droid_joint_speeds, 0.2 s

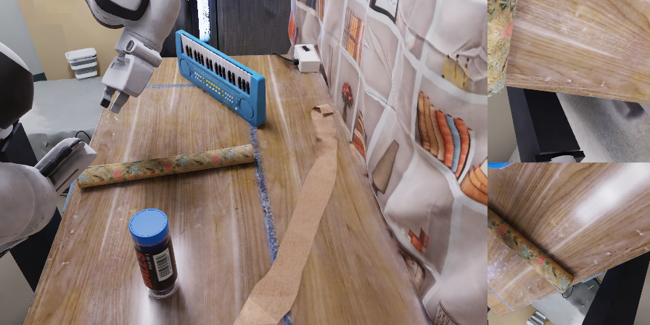R joints -4 -3 -21 -135 37 99 45, 405 -308 275, -12 73 -68, -71 -54 -45, 78. L joints -8 13 -5 -123 -41 104 34, 433 26 226, -49 -55 -67, 45 -82 35, 78. Camera 664 -760 707, 6 76 -64, 100 -8 0

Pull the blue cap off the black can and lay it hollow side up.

[-0.32, 0.80, -0.06, 0.47, 0.75, -0.70, 0.22, 0.00, 0.01, 0.60, -0.16, 0.28, -1.04, 0.13, -0.33, 0.00]
